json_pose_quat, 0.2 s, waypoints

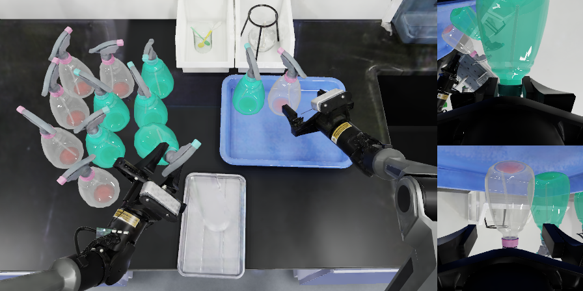R 485 -214 113, 83 44 -35, -47 88 0, 86. L 292 91 228, 89 -45 -1, 33 66 68, 31. Camera 5 5 860, 44 -1 -90, 0 -100 1
{"right": {"position": [0.485, -0.214, 0.113], "rotation": [0.552, -0.199, 0.798, 0.138], "gripper": 0.086}, "left": {"position": [0.292, 0.091, 0.228], "rotation": [0.698, 0.402, 0.585, 0.098], "gripper": 0.031}}

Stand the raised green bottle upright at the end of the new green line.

{"right": {"position": [0.486, -0.213, 0.123], "rotation": [0.556, -0.205, 0.793, 0.139]}, "left": {"position": [0.317, 0.104, 0.228], "rotation": [0.694, 0.292, 0.653, 0.084], "gripper": 0.000}}
